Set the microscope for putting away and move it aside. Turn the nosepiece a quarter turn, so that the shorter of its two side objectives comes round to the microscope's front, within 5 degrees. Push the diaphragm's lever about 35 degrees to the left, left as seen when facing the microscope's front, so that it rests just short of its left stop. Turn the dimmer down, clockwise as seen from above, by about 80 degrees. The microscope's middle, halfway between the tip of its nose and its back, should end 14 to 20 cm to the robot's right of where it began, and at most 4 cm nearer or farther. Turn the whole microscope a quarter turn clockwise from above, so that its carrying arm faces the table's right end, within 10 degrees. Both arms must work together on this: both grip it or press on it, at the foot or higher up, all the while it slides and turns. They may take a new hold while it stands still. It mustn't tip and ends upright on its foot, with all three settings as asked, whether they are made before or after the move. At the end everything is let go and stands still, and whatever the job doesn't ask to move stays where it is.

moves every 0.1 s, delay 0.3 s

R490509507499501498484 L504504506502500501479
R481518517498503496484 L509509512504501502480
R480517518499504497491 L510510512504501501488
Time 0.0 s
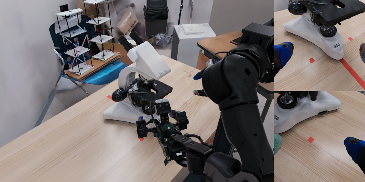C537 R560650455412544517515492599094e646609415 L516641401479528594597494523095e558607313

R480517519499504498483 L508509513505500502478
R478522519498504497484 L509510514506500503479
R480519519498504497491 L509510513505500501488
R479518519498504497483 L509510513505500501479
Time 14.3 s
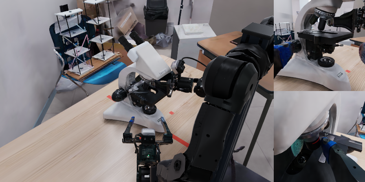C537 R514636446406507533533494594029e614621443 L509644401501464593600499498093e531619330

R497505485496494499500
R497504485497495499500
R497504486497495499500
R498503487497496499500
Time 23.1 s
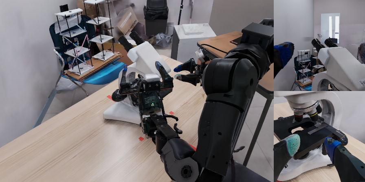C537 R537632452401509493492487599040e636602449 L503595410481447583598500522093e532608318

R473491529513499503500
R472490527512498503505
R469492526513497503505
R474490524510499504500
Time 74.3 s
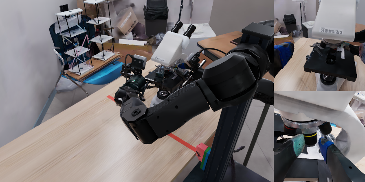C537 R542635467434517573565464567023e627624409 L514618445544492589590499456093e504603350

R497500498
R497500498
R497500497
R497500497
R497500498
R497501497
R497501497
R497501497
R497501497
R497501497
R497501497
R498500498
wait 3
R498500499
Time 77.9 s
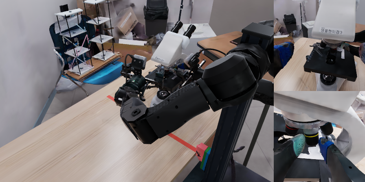C537 R541635467434516573565464567023e627624409 L514618445544492589590499456093e504603350

hold
hold
R499501499
R498501498
R498501498
R498501499
R499500499
hold
hold
hold
hold
hold
hold
hold
hold
hold
hold
R499501498
R498501498
R498501498
R498501498
R499501499
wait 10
R498501498
R498501498
R498501498
R498501498
R498501499
R498501499
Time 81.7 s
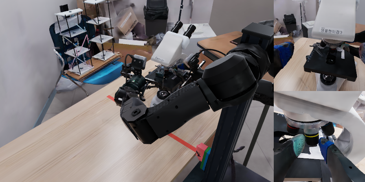C537 R541635466434516573565464567024e626624409 L514618445544492589590499456093e504603350

R498501499
R498501499
R498501499
R498501499
R499501499
R499501499
R498501499
R498501499
R499501499
R499501499500499500511
R498501499500499500511
R500500500500500500506
R501499502
R502499502
R501499502
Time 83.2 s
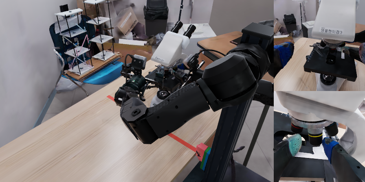C537 R540635465433517572564464568034e626624409 L514618445544492589590499456093e504603350

R504498503501502500509
R506497503501502500509
R512495499501502501505
R517494496501503501500
R522494492501504500506
R522493491502504500506
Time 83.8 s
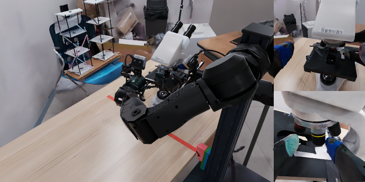C537 R540636464431518570562465570042e627624408 L514618445544492589590499456093e504603350

R518493494502504501500
R516494497502504500512
R515494498503504500512
R514494499503503500507e507491488
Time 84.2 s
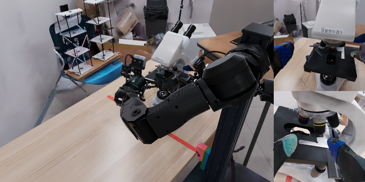C537 R544635459431519570562466571048e632621405 L514618445544492589590499456093e504603350

R513495500502503500500e505492488
R513495502502504500500
R512495503503505500500
R512495502503504500500
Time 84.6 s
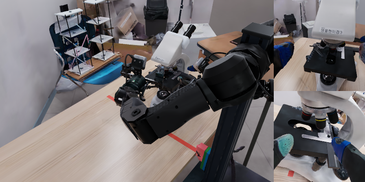C537 R547634455430518569562466571059e635618402 L514618445544492589590499456093e504603350

R511495503502504501500
R510495505502504501500
R508495507503504500500
R507496507503504500500
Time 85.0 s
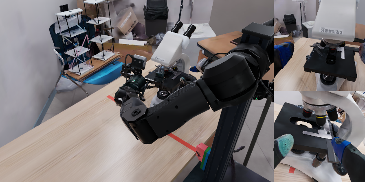C537 R549634453430519569561466571059e636616400 L514618445544492589590499456093e504603350

R507496507502504500500
R507497507502504500500
R507496507502504500500
R507497507502504500500
R507497507503504500500
R507497507503504500500
R507497507502504500500
R507497507502504500500
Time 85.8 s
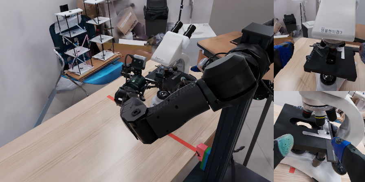C537 R550633453430518569562466571059e637615399 L514618445544492589590499456093e504603350

R507497507502504500500
R507498507502504500500
R507498507502504499500
R507497507502504499500
R506497507503504500500
R507497507503504500500
R507497507502504500500
R507496507502504500500
R507497507502504500500
R506497507502504500500
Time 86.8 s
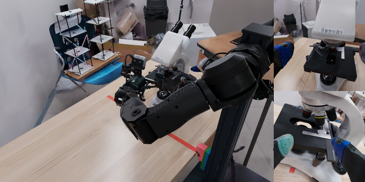C537 R550633453430518569562467571059e637615399 L514618445544492589590499456093e504603350

R506497507503504500500
R507497507503504500500
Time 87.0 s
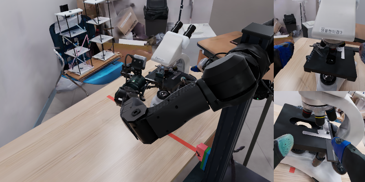C537 R550633453430518569562467571059e637615399 L514618445544492589590499456093e504603350

done
